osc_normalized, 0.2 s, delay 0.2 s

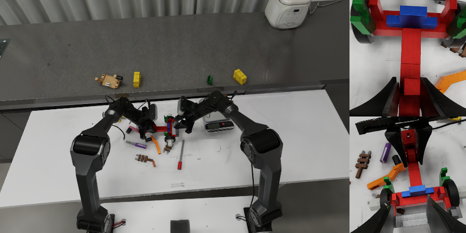R 379 -7 118, -1 71 -70, 99 -10 -11, 34. L 392 104 52, -1 -50 -87, -100 2 0, 20. Camera -98 10 933, 53 -1 -85, -5 -100 -2

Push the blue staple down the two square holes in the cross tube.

[-0.007, -0.047, -0.002, -0.093, 0.056, -0.091, 0.30, 0.000, 0.000, 0.000, 0.000, 0.000, 0.000, 1.00]
